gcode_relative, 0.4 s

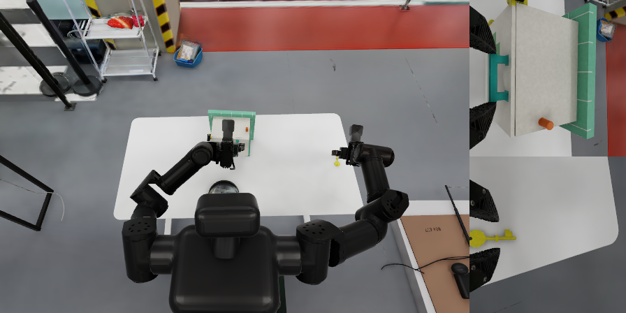R 559 -542 64, 49 -8 -87, -16 -99 0, 36. L 543 0 179, 65 -6 -76, -6 -100 3, 63. Camera -122 -30 1256, 49 1 -87, 1 -100 -1

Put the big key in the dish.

T1 G91 G1 X0.0 Y-0.1 Z0.2 A0.0 B0.0 C0.0 S36.2
T2 G91 G1 X2.6 Y-1.5 Z-0.4 A0.4 B-0.2 C1.6 S22.2
